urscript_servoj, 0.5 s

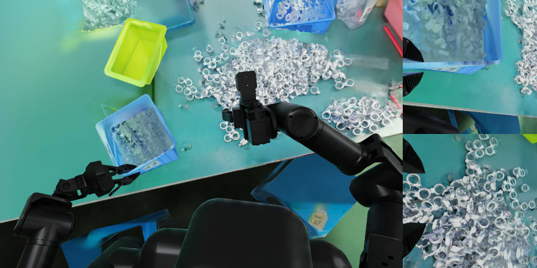R joints -45 -25 51 -113 -121 42 -88, 440 8 124, 48 21 -85, 22 -97 -11, 67. L joints 68 44 49 -127 20 9 -57, 234 364 60, 36 -58 -73, -87 -50 -4, 13. Camera 129 3 909, 28 15 -95, 5 -99 -14
servoj([-0.7904, -0.4359, 0.8930, -1.9736, -2.1156, 0.7279, -1.5314]) # right
rq_move(73) # right
servoj([1.1912, 0.7687, 0.8538, -2.2206, 0.3524, 0.1596, -0.9950]) # left
rq_move(219) # left

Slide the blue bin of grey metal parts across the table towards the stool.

servoj([-0.8606, -0.4349, 0.9811, -1.9588, -2.1204, 0.6513, -1.5072]) # right
rq_move(71) # right
servoj([1.1927, 0.7884, 0.8559, -2.2472, 0.3583, 0.1721, -1.0115]) # left
rq_move(255) # left
